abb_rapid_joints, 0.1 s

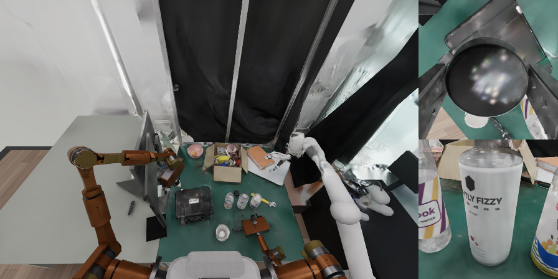R joints 70 -91 -102 -115 -36 15 43, 359 -258 143, 96 22 -19, 22 -98 0, 81. L joints -59 66 52 -108 -147 54 -119, 444 211 406, 0 0 -100, 90 -44 -1, 40. Camera -59 18 1329, 68 -1 -74, 0 -100 0
T_ROB_R: MoveAbsJ [69.8,-91.5,-101.6,-115.0,-35.6,15.4,43.2], vmax, fine, tool0;
T_ROB_R: g_MoveTo 81.0;
T_ROB_L: MoveAbsJ [-58.6,66.3,51.6,-107.8,-146.9,54.3,-119.3], vmax, fine, tool0;
T_ROB_L: g_MoveTo 40.3;

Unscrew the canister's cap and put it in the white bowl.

T_ROB_R: MoveAbsJ [69.8,-91.5,-101.6,-115.0,-35.6,15.5,43.2], vmax, fine, tool0;
T_ROB_R: g_MoveTo 80.3;
T_ROB_L: g_MoveTo 28.9;
